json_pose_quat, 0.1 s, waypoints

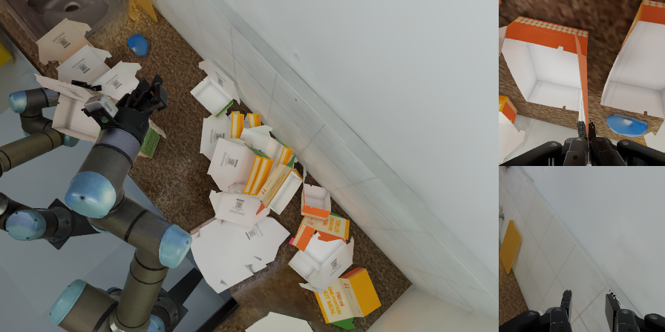R 654 12 792, 78 41 -47, 61 -66 44, 36. L 579 502 147, 75 -23 -62, 9 96 -25, 3. Camera 564 -340 1495, 11 9 -99, 62 -78 0
{"right": {"position": [0.654, 0.012, 0.792], "rotation": [0.010, 0.751, 0.411, 0.517], "gripper": 0.036}, "left": {"position": [0.579, 0.502, 0.147], "rotation": [0.412, -0.011, 0.901, -0.133], "gripper": 0.003}}

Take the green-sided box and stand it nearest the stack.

{"right": {"rotation": [0.010, 0.751, 0.412, 0.516]}, "left": {"position": [0.577, 0.501, 0.148], "rotation": [0.413, -0.010, 0.901, -0.131], "gripper": 0.036}}
